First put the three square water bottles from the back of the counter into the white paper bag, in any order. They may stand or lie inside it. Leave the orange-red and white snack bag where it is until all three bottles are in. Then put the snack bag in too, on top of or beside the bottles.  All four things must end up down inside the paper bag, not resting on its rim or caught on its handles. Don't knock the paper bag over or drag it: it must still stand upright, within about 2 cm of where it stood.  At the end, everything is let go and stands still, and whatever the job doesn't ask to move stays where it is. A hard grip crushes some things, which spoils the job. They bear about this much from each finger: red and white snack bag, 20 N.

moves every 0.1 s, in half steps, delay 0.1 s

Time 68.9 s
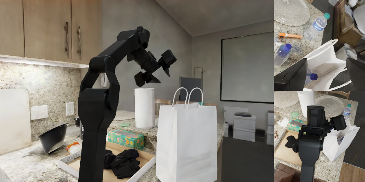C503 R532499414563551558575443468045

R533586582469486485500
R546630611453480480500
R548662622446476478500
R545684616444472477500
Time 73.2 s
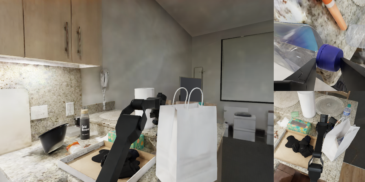C503 R556567451565566537557425534023

R474422481509498501488
R466406479510498499489
R458400476513498499494
R454404476513496499494
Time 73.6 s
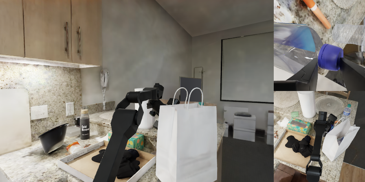C503 R549547447564563544556422529021

R450408471513494499494
R447408471512492500504
R444410469512490500500
R443412467513488499500
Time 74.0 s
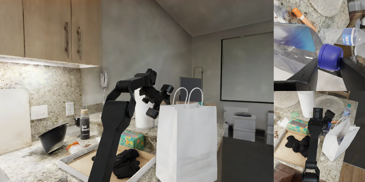C503 R539531442562559551554420526021

R443416462513488499500
R446418459510486499500
R444418453510484499500
R445418452509484496500
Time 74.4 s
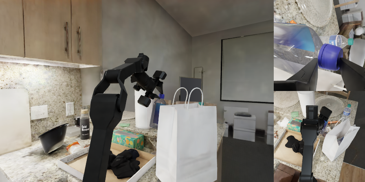C503 R528514435557554561551418525021

R449420446509484494500
R455422441510484492500
R462422433507482488500
R465424431506482487500
